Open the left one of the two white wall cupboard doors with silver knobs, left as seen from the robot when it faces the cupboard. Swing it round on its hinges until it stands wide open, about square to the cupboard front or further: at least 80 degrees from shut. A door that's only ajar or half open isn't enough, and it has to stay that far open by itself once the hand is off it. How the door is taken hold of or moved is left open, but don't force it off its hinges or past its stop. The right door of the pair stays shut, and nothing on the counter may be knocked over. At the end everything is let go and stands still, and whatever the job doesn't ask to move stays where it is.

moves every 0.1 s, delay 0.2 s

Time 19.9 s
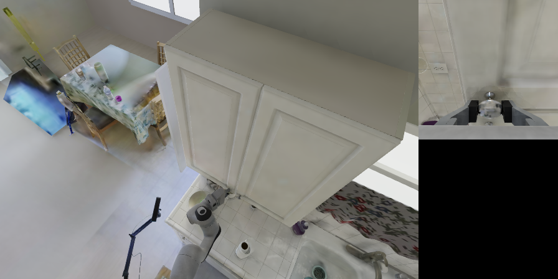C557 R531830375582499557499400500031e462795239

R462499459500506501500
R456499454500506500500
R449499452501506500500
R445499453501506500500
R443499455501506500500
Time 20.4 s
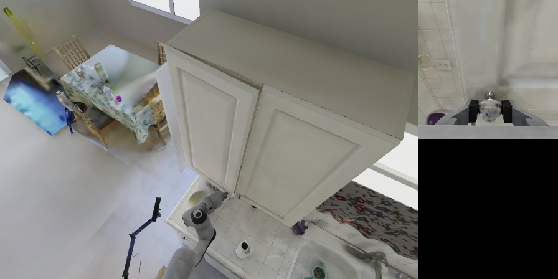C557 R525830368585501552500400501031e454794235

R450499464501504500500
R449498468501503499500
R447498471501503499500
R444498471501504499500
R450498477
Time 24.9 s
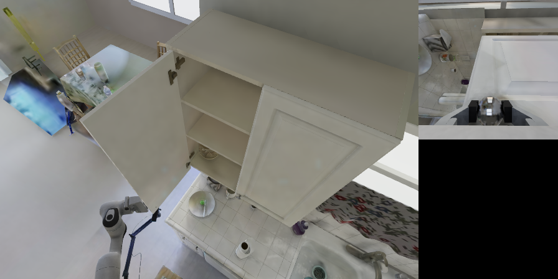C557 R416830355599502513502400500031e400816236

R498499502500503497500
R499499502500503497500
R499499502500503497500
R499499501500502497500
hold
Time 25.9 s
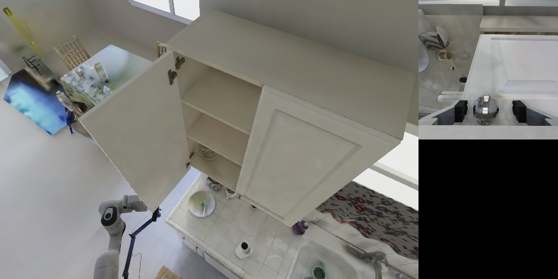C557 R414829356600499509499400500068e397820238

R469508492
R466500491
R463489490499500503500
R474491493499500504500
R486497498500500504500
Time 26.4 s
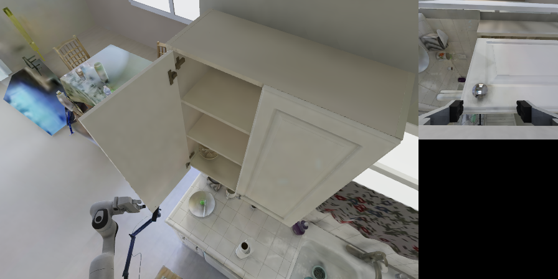C557 R402825352599496510496400500075e393824238

R498505502500500504500
R505509504500500504500
R507510504500500504500
R506510503500500504500
R505508502500499504500
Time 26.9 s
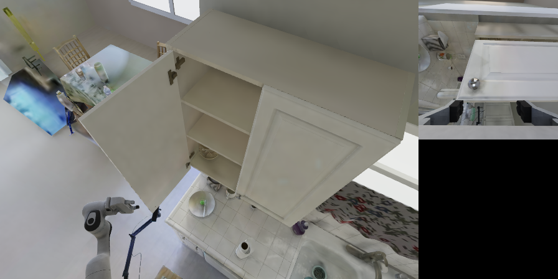C557 R395821351599496510496400500075e391827239

R503506501501499503500
R501504500
R501503500
R501502500
R502501500
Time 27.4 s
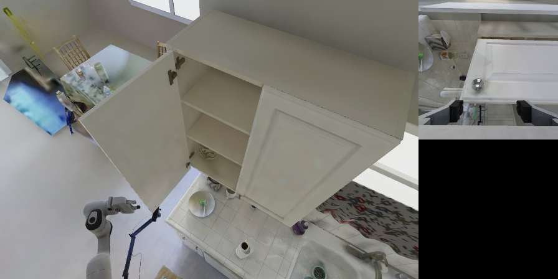C557 R396823351600499509499400501075e391827239

R502501500
R502501500
R502501499
hold
hold
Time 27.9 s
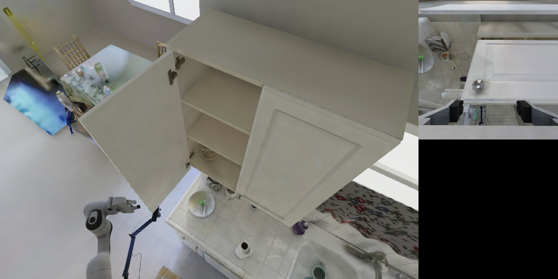C557 R396824352600499509500400499075e392826239

hold
hold
hold
hold
hold
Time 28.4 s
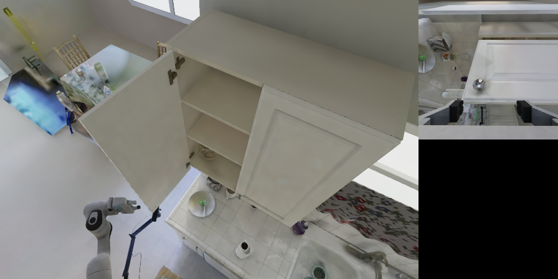C557 R396824351599501510501400500075e392826238

hold
hold
hold
hold
hold
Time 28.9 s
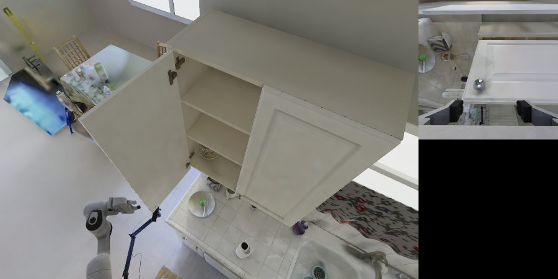C557 R397824351599500510500400500075e392826238

hold
hold
hold
hold
hold
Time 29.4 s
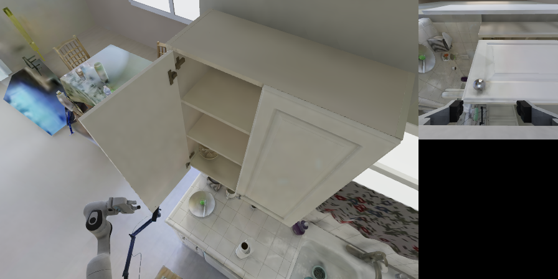C557 R397824351599500510500400500075e392826238

done
